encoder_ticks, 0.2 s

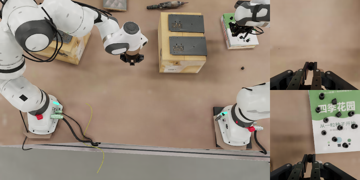R joints 0 0 -2 -144 2 144 -3, 467 -532 138, 2 1 -100, 4 -100 -1, 16. L joints -38 24 -20 -127 16 150 -71, 285 56 60, 1 -2 -100, 3 -100 2, 16. Camera -278 22 1205, 33 1 -94, 5 -100 1
2052,2043,2030,415,2068,3686,2011,16,1611,2321,1820,599,2225,3750,1244,16

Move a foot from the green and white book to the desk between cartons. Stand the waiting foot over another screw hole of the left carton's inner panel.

2077,1980,2060,406,2058,3618,2086,0,1647,2272,1805,574,2194,3720,1293,1
